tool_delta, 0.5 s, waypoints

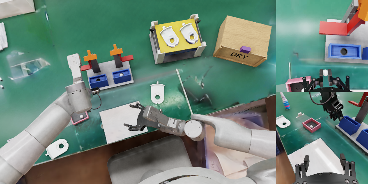R -28 953 135, -88 40 26, 29 0 96, 70. L -198 969 231, -9 95 29, 95 -1 32, 10. Camera 1036, 0 97 23, 100 0 0

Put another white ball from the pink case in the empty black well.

R500499500500500500501 L540539499498510508496
